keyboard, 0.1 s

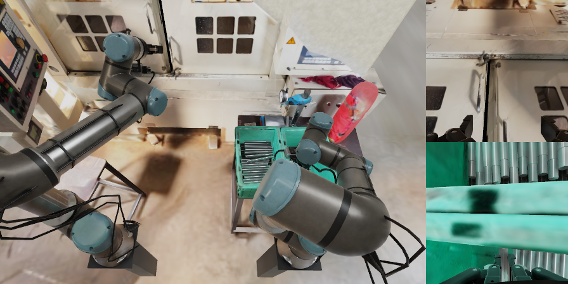R 363 992 453, -4 97 -25, -3 25 97, 11. L -254 647 833, 0 63 78, -100 -1 1, 87. Camera 1044, 1 84 54, 100 -1 0

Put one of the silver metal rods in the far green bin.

R> x10
